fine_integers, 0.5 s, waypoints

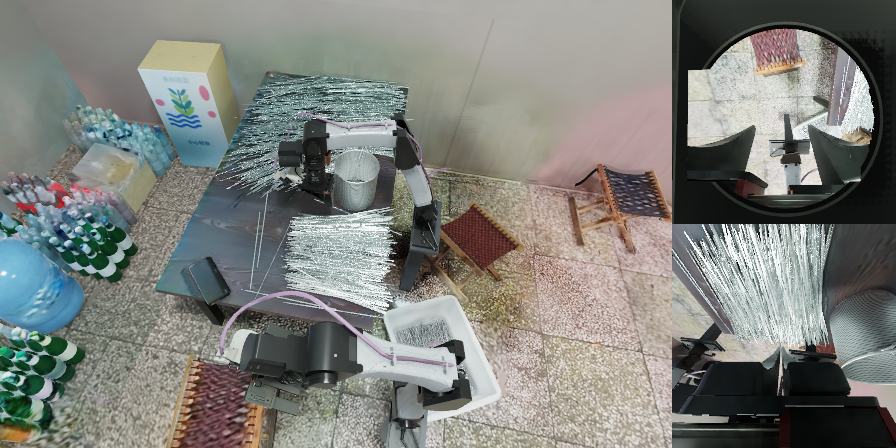R 321 -200 666, -3 15 -99, -3 -99 -15, 2. L 281 348 805, 49 -2 -87, -1 -100 2, 87. Camera 148 500 1594, 12 -56 -82, -98 -21 0
32136,-20026,66632,-29931,473,550,233,28082,34795,80535,30190,-50,7845,8699

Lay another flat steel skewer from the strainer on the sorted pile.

36686,-17122,53422,-26987,703,4051,0,28090,34794,80560,30186,-48,7864,8700
